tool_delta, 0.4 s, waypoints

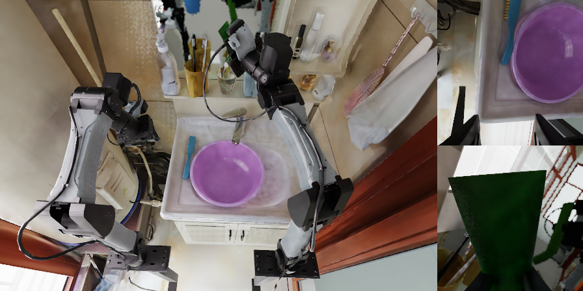R 29 354 602, -54 -6 84, 75 -48 45, 22. L -220 572 423, 26 93 25, 95 -29 9, 42. Camera 873, -1 82 57, 100 1 0

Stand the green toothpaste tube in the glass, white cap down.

R490506511497497500494 L503452475516516517501
